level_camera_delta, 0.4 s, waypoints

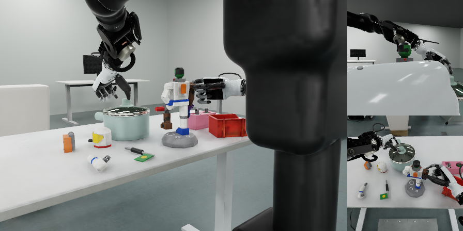R 56 65 898, -84 -34 -42, -45 0 89, 25, tips -67 133 179, -67 174 195, -65 125 142, -84 131 131, -103 137 119. L -182 109 968, 46 64 62, -80 0 60, 57, tips 37 102 195, 39 190 209, 45 124 155, 66 127 146, 87 134 139. Camera 254, 0 18 98, 100 0 0

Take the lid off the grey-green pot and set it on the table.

R500500500500500500475t500500500i500500500 L511515514500500501496t500501500
